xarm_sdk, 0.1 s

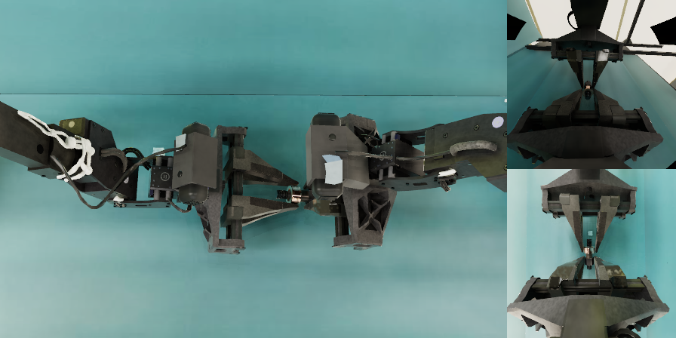R 3 -83 45, 0 56 -83, 100 1 1, 20. L 3 -53 52, -1 -98 -21, -100 0 1, 24. Camera -187 -6 799, 29 0 -96, 1 -100 1
right.set_servo_cartesian([3.2, -83.0, 44.8, 179.5, -33.8, 90.8])
right.set_gripper_position(272)
left.set_servo_cartesian([3.4, -52.9, 52.2, 176.8, -77.7, -87.1])
left.set_gripper_position(328)

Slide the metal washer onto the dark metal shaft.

right.set_servo_cartesian([2.4, -83.8, 34.9, 179.5, -33.7, 91.0])
right.set_gripper_position(0)
left.set_servo_cartesian([2.1, -52.5, 43.2, 179.3, -77.9, -89.7])
left.set_gripper_position(0)
